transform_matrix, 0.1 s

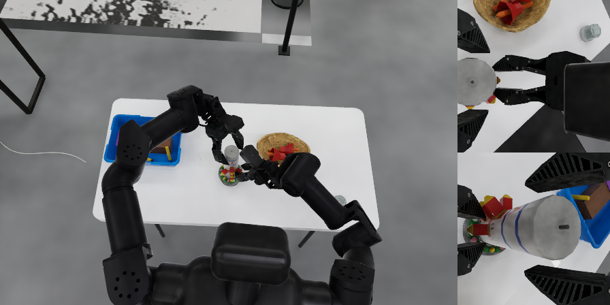R 463 15 141, 32 47 -82, 83 -56 0, 33. L 486 50 227, -28 -40 -87, -82 57 0, 77. Camera -26 35 1298, 44 3 -90, 9 -100 1
right matrix: 0.463 0.827 0.319 0.463 0.681 -0.563 0.469 0.015 0.568 0.000 -0.823 0.141; gripper: 0.033
left matrix: -0.498 -0.821 -0.279 0.486 -0.718 0.571 -0.398 0.050 0.486 0.002 -0.874 0.227; gripper: 0.077

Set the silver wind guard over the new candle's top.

right matrix: 0.462 0.828 0.318 0.458 0.681 -0.561 0.470 0.010 0.568 -0.001 -0.823 0.142; gripper: 0.034
left matrix: -0.498 -0.821 -0.280 0.485 -0.717 0.572 -0.399 0.050 0.487 0.002 -0.873 0.227; gripper: 0.078
